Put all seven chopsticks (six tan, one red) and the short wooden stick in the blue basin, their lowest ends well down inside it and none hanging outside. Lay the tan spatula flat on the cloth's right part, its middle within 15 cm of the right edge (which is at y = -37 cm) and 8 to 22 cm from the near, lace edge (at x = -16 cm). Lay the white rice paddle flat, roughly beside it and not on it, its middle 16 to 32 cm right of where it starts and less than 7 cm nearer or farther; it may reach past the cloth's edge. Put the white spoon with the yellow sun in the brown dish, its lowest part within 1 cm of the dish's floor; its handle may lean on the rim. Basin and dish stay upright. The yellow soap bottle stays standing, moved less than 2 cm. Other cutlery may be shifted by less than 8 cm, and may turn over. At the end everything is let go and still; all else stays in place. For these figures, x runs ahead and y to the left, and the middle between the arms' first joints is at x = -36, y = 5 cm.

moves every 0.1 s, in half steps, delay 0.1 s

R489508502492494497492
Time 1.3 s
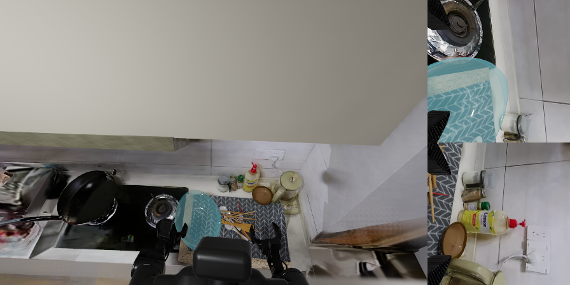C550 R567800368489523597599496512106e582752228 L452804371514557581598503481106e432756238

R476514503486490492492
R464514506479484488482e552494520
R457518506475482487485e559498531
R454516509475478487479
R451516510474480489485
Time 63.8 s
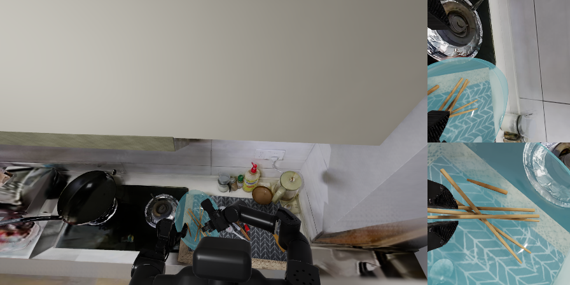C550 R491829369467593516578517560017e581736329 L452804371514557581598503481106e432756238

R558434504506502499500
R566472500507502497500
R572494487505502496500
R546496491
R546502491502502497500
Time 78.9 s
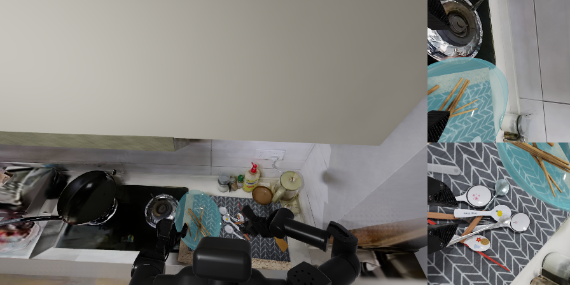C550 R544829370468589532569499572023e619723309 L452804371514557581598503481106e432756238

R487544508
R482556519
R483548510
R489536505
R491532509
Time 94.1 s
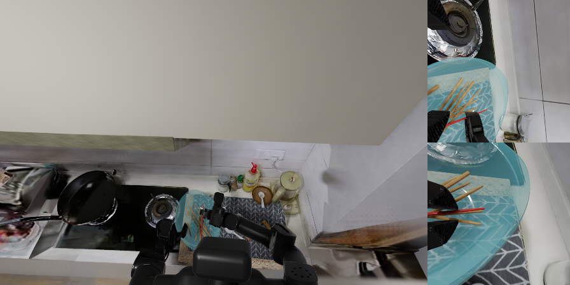C550 R487834395464581545591542497015e575748319 L452804371514557581598503481106e432756238

R504472501
R508442503
R517410504502498501500
R525392503503494500500
R538422485503486495500
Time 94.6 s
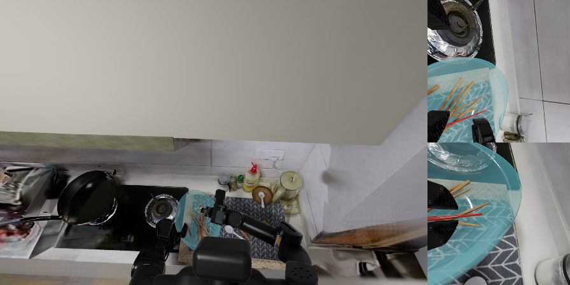C550 R491820393464582544591541498015e583745319 L452804371514557581598503481106e432756238

R545456468506482492500
R547480457504480491500
R546490452502478490500
R548496453504478488500
R546500452505478489500
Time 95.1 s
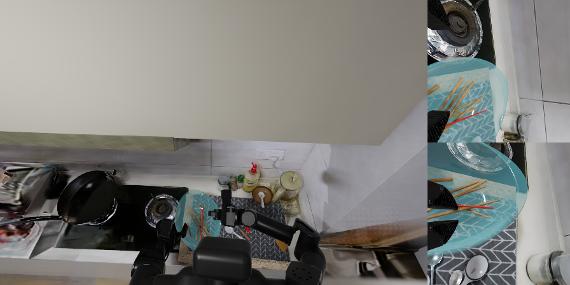C550 R503814382464584540593532516015e598739317 L452804371514557581598503481106e432756238

R546502449505478489500
R550502447504478488500
R546502449502478490500
R546502452504478488500
R547506450504478488500
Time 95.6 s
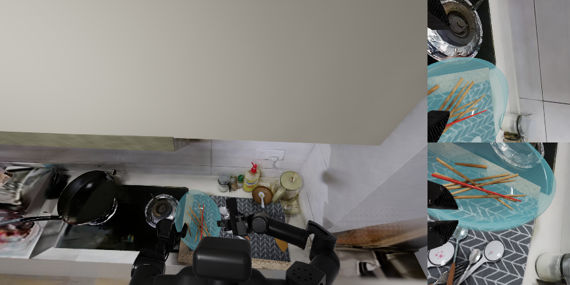C550 R515815369465587536591521536015e609734312 L452804371514557581598503481106e432756238

R546506449502478490500
R548512448502480490505
R547516450505478489505
R548520446504478488500
R547524447502480490506
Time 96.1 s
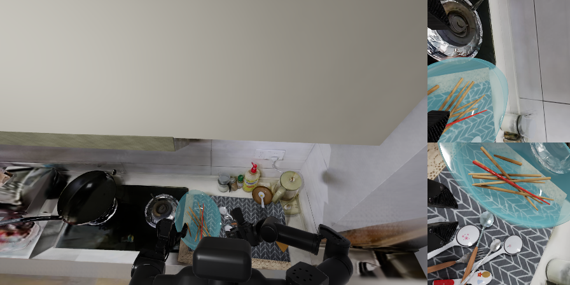C550 R525818358467588533585512552019e617729307 L452804371514557581598503481106e432756238

R543526452502480490505
R539526454500482490500
R528520464500488493500
R522516472501490496505
R518514474501490496505
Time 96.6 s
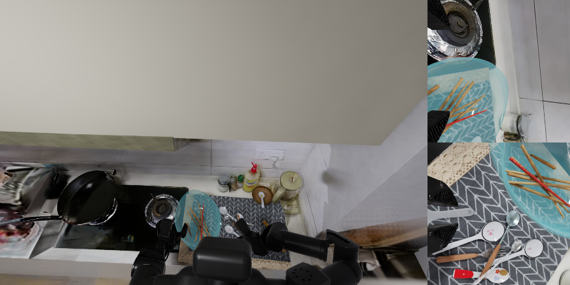C550 R535824348470590531576504564025e622726302 L452804371514557581598503481106e432756238

R518514478501492496500
R513510482500494497500
R511508484
R509506487500496497500
R509508487
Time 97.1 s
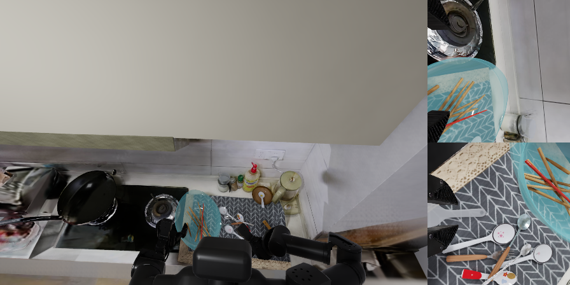C550 R539827343471591529573501569029e624725300 L452804371514557581598503481106e432756238

R508506489501496498500
R511508488501494498500
R504504491
R502502497
hold
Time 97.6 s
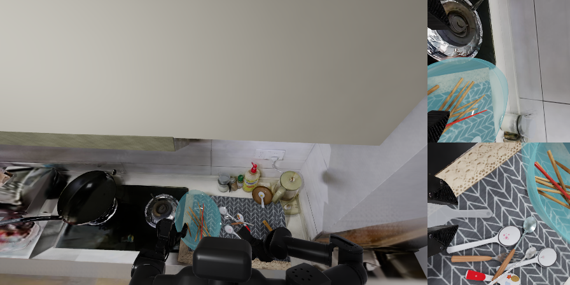C550 R540828341471591529570500571029e624725300 L452804371514557581598503481106e432756238

hold
R490526508
R480554518
R485544511
R486544510
R480556518
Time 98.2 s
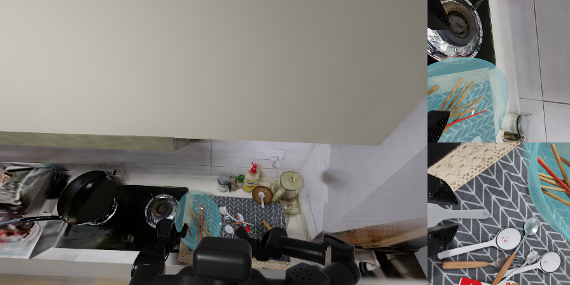C550 R538836344471591529570500571029e620729302 L452804371514557581598503481106e432756238

R482548512
R490536508
R490532510
R494520505498500499471
R498508499498500499471
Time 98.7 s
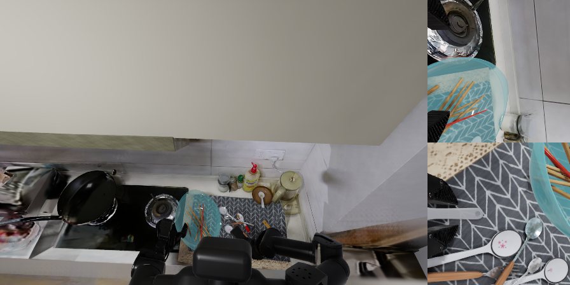C550 R534846347471591528570500571019e614735305 L452804371514557581598503481106e432756238

R502502501500500500481
R503502502500500500484
R503502502500500500484
R504502501501500498484
R510482500
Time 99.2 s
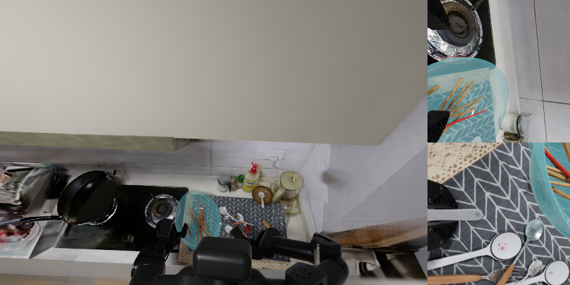C550 R533846347471591529570500571017e615734305 L452804371514557581598503481106e432756238

R516462499
R518444503
R519436508
R511458508
R503484510
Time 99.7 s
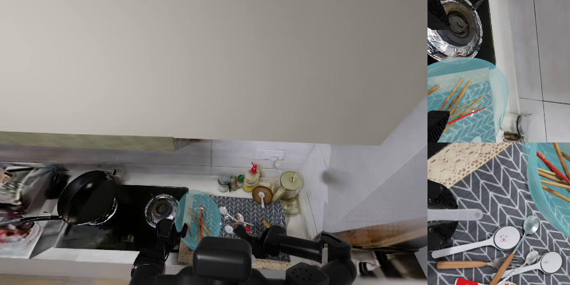C550 R538836346471592528570500571017e619730303 L452804371514557581598503481106e432756238

R499498504
hold
hold
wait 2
R526498501500502500490
R553498501500506500490
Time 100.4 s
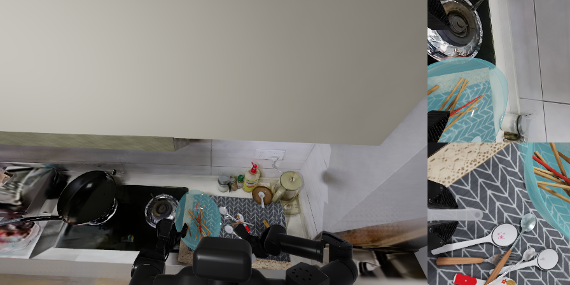C550 R538835347471591529570500571017e620728303 L452804371514557581598503481106e432756238

R574498503500508500490
R574500498500508500490
R571502496500508500490
R569502492500508500490
R572500495500508500490
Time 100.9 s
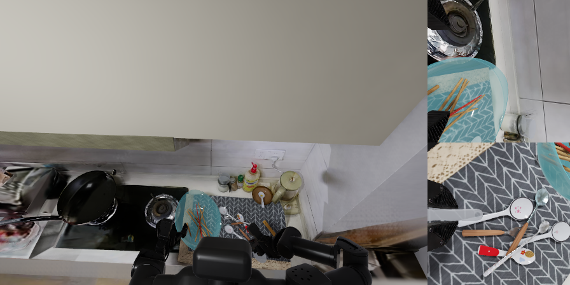C550 R555835348472591531575500567017e628721295 L452804371514557581598503481106e432756238

R571500496500508500490
R573502497500508500490
R575504494498508499490
R574504496500508497490
R560516498501506498490
